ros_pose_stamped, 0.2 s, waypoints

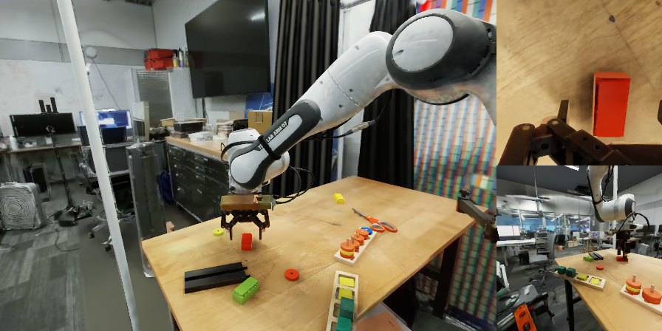R 644 -27 22, 0 -1 -100, 73 69 -1, 88. Camera 135 458 436, 69 -68 -24, -71 -70 -3
pose: {position: {x: 0.6436, y: -0.0275, z: 0.0215}, orientation: {x: 0.397, y: 0.918, z: -0.005, w: 0.002}}
gripper: {position: 0.0878}

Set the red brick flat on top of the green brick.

pose: {position: {x: 0.6441, y: -0.0271, z: 0.0205}, orientation: {x: 0.400, y: 0.917, z: -0.001, w: 0.000}}
gripper: {position: 0.0479}
